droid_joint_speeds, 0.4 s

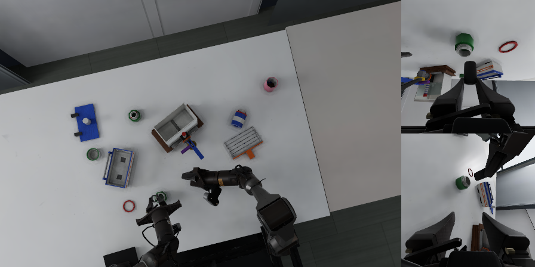R joints 22 108 -39 -76 -52 -39, 283 -26 73, 17 86 -48, 47 36 81, 60. L joints -71 89 -41 61 55 55, 240 113 110, 70 15 -70, -20 98 2, 27. Camera 237 -64 1499, 15 -3 -99, -22 -98 0

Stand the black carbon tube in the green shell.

[0.00, 0.00, 0.00, 0.00, 0.00, 0.00, 0.40, 0.00, 0.08, 0.04, 0.09, -0.08, -0.14, 0.78]
